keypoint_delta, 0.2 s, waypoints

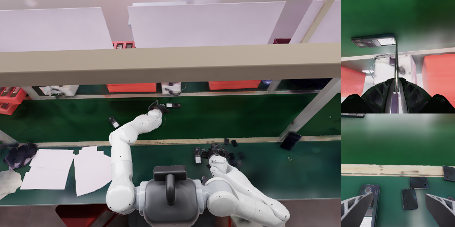R 229 1248 523, -3 71 70, 100 0 4, 71. L -87 1220 875, 16 55 82, -98 0 20, 6. Camera 1354, -2 84 55, 100 2 0

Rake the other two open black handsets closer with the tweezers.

R500500500496500500505500500 L520515522505499499493499502
